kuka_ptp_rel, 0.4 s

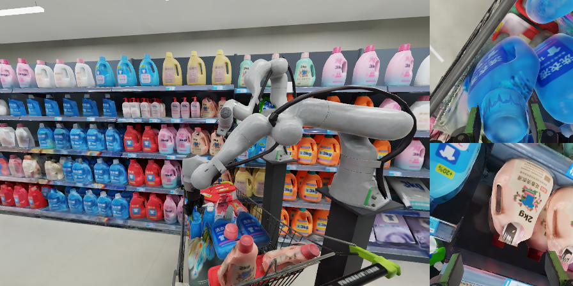R joints 19 0 -10 -143 -52 100 -57, 360 -417 1196, -26 -82 -51, 93 -7 -37, 86. L joints -17 80 -10 -58 14 134 25, 660 -9 817, -4 2 -100, -81 -59 2, 54. Camera 734 706 1394, -24 -94 -23, -97 25 0

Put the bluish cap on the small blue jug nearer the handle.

R: GRIP(86.7)
L: PTP_REL {A1 -0.22, A2 -0.36, A3 -0.07, A4 0.04, A5 -0.21, A6 -0.33, A7 -0.15}
L: GRIP(18.6)
